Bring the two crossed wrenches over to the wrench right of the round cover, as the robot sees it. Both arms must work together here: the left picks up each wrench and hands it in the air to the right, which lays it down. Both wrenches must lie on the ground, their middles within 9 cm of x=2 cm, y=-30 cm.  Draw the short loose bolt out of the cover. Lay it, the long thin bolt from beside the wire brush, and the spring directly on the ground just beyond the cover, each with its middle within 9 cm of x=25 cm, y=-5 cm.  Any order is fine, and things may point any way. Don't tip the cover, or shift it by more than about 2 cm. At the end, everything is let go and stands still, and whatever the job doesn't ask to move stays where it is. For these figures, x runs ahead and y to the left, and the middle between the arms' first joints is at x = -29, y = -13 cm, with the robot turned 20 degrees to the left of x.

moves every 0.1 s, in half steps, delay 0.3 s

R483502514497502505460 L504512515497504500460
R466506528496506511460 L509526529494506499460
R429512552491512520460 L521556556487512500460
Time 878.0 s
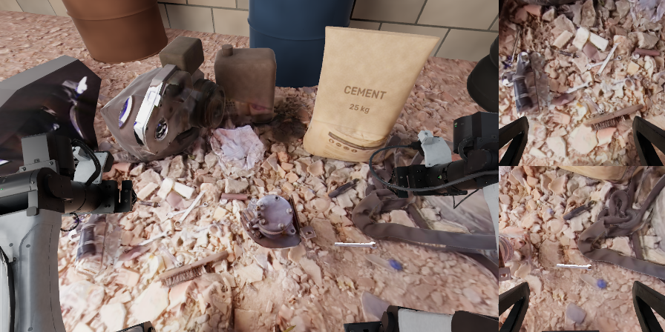C550 R595626341496587549600501506098 L417625331495586550600501509098

R400514568489518527467 L534580576482516500477
R374516571487524532477 L547598591478520502488
R365520569484532531493 L550604597478520505500
R356524555482536531500 L552604597480522507500
R351526546482538528500 L552604597480522507500
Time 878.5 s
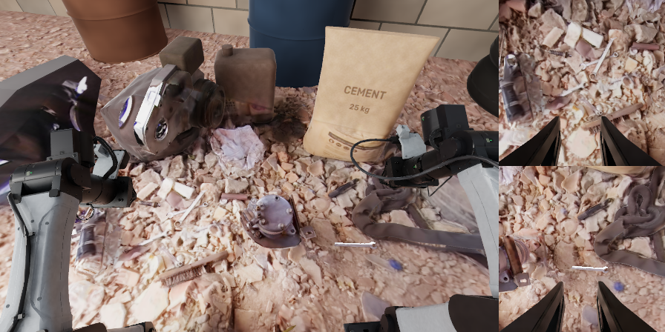C550 R583629349488590543599511504029 L421634339499590543600500501038

R351530531481538524500 L551606595481522508500
R349532519481538521500 L550600597482524510500
R349536506481538518500 L547598596483526511500
R350540495480538517500 L544600596482526510500
R354542484479536512500 L536608587482526510500
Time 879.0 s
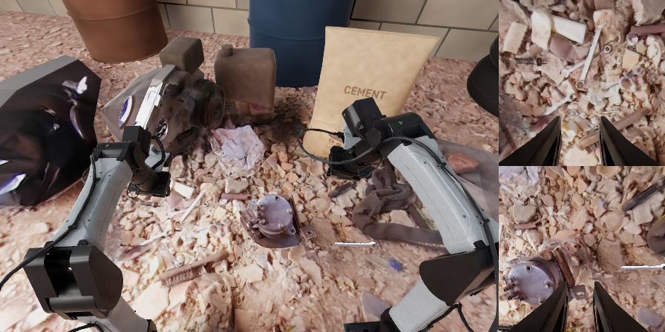C550 R551637358479593531596526488026 L432658358503597525599501485037

R357544476481536511500 L530612579479526509500
R375542469484534508500 L522604560481526508500
R392538465485532504500 L517594546482524507500
R421526474490526503500 L513572518481520505500
R442518483494522502500 L511554507484516506500
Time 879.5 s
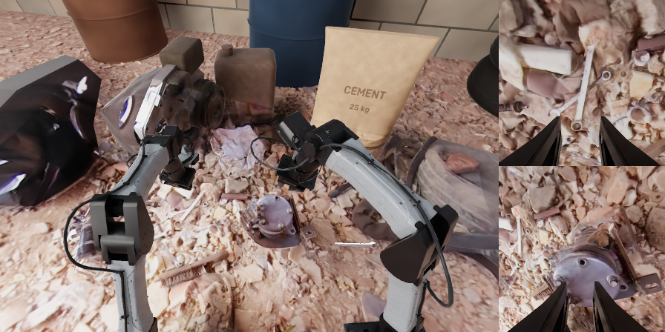C550 R519647354475594521590531470026 L440681378502599515595503470037

R472512492497518500500 L508530494487510503500
R489504499499512498500 L506516485488508505500
R498500504500508497500 L503508482490506503500
R499500506502504496500 L503506485491504502500
R501504502 L504508483491504502500
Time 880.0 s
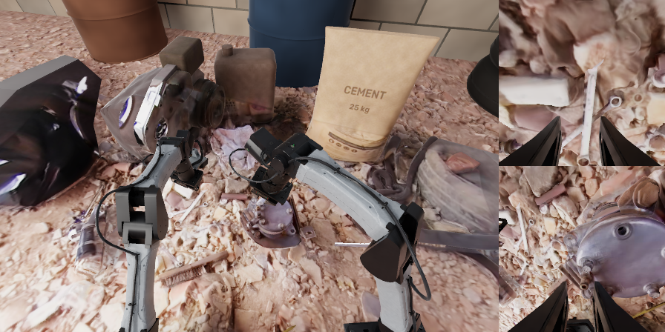C550 R505652349475595517586530458026 L442693385501600510592503461037

R503506500 L504508483491504502500
R502506499 L503508485491504502500
R500504497 L502508490493502501500
L499506493
L499502496
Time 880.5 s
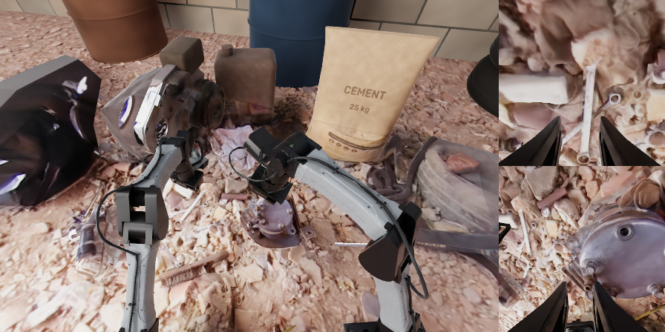C550 R505652350476595519584530456026 L442693384500600508592503460037

hold
hold
hold
hold
R500510500497500497500 L501526502
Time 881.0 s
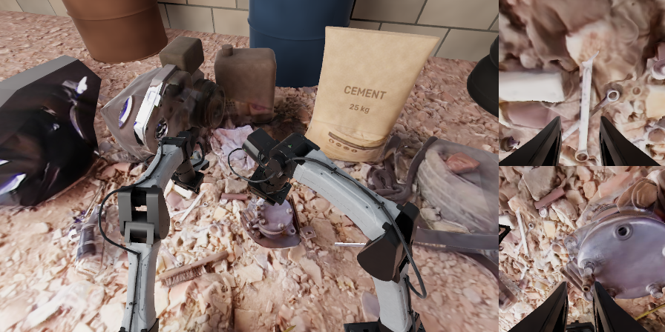C550 R505652349477596518585529456026 L442694383500600505591502459037

R499520498495502494500 L503546503500502500495
R497522500495502494500 L503550503
R499522498494502492500 L505550509
R500518497495500494500 L506546510
R502514499495500494500 L506546508
R503514497495500494500 L505544506
R503514497496500495500 L506538508
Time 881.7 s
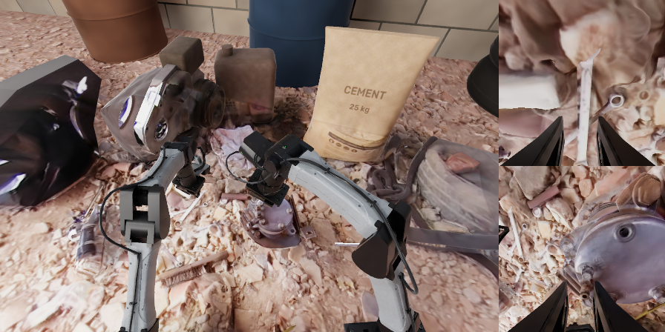C550 R504655349480597516586525455026 L442700382500600503591501459032

R503516497 L505534509
R503518497 L504532507
R503524497 L504530505
R503526497 L503532503
R502518499 L503528503
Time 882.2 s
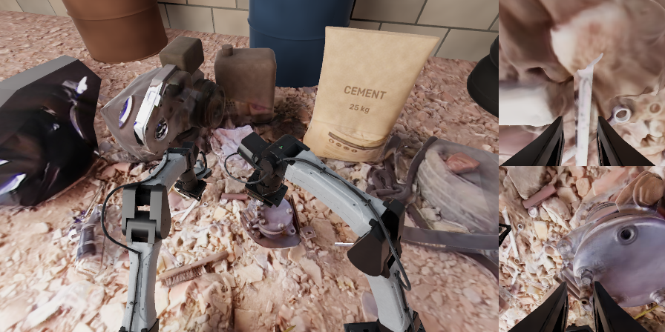C550 R504657349482597514586523454026 L443706382500600504591502458032

R500506500 L503522503
L503516503
R500500500501500502490 L503514503503502500490
R500500500501500502490 L503512503501502502490
R502500499501500502495 L503512500500502500494
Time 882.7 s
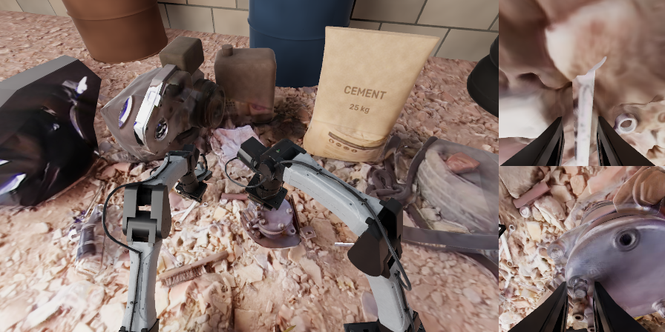C550 R505661349484598513586520454026 L443709383500600505591502458032

L503508503
L501504502
L503504503
R502500499500500500483 L503504503502500499478
R502500499500500500483 L503504503502500499478
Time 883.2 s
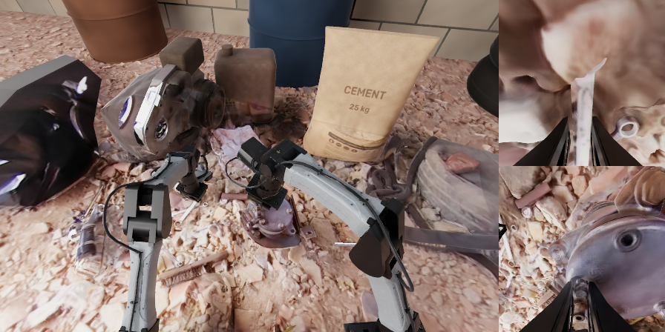C550 R505661349483598514586521454017 L443710383500600505591502458022

R500500500500500500489 L501502502502500499485
R500500500500498500490 L500502500500500500485
R500500500500498500490 L500502500500500500485
hold
hold
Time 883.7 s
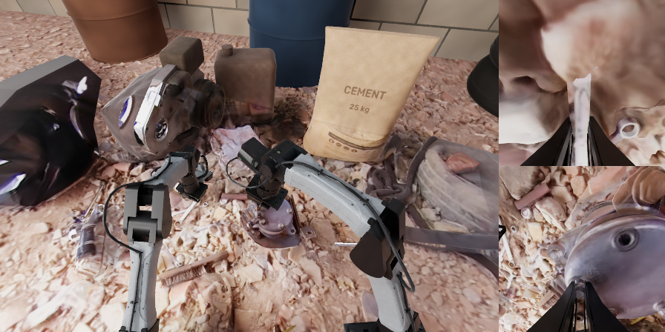C550 R505661349483598514586521453011 L443710383499600505591502458016

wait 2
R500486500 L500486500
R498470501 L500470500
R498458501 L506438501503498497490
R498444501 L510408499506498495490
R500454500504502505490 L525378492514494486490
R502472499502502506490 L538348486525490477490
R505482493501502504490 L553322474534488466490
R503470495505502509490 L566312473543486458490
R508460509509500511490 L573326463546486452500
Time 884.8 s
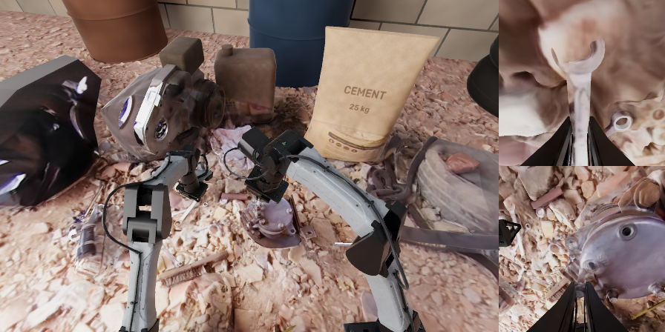C550 R504653350480597516586525455010 L444707381501600504591500458016

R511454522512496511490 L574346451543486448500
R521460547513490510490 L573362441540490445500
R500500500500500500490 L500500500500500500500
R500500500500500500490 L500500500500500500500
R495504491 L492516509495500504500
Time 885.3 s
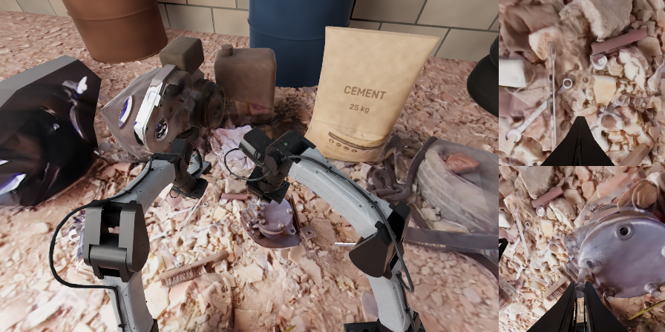C550 R505652350479596517587526458010 L454682369522595524592488463000

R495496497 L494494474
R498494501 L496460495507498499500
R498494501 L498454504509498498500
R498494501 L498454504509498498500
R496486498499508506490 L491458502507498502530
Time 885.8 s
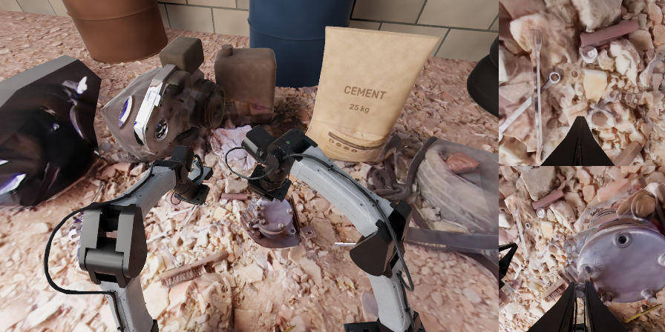C550 R506652351480596517588526460010 L456686367524595521592485464000

R492478494499512508490 L484466503504498505530
R496472501503512510490 L472484500499500511519
R499466508505508512490 L461500496490502516500
R510464528509500511490 L449514488484504521500
R521462547513494510490 L435526484478504526500
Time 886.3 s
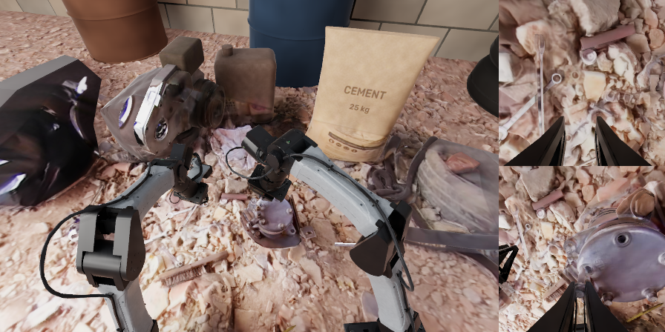C550 R506652351480596517587526458010 L456683367523594523592486463030

R532468570519486507490 L430542478472504529500
R545480588522480505490 L432546471469504528500
R554500599524472501490 L442536471471504524500
R557516606527466498490 L447528471474504522500
R565542612530462496490 L455520478479504518500
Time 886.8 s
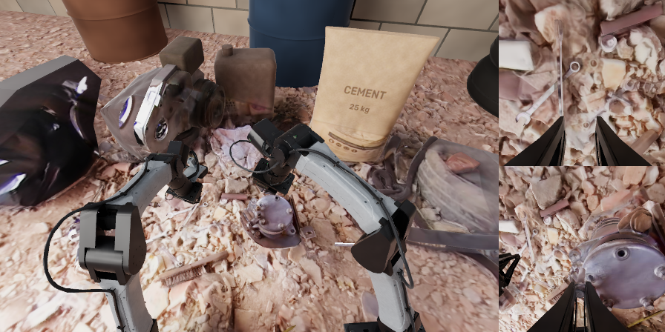C550 R509649357477595521587530461010 L448684366512598517592495461030

R570556618536458493490 L462520480480504514500
R566564620542454491490 L470518483483502511500
R558558623549452493490 L478514487485500507500
R546562618553452492490 L484512487488500505500
R540572613556452489490 L487512490490500503500
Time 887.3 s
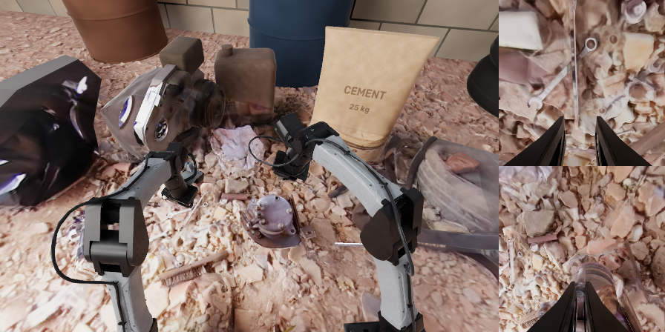C550 R524662376478594527594528480010 L441687363503600507591500459030

R534580597554454486490 L487512490491498502500
R533584590554458484490 L487512490491498502500
R531578578550464485490 L489510493493498504500
R531578568544470484490 L493508495
R528570555537476485490
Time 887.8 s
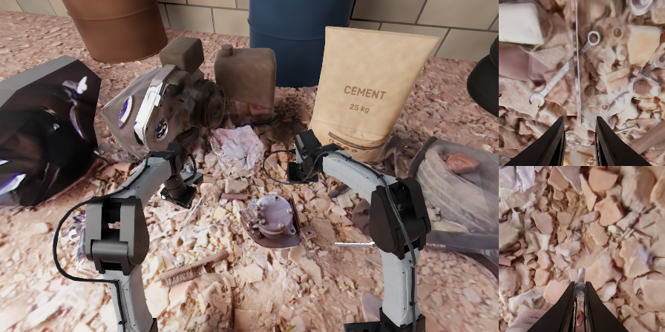C550 R536684390478589539597519512010 L440687363501600504591501458030

R524562545531482487490
R516550538525488492490
R513544534520492496490
R509540529516496500490
R508542522511498501490
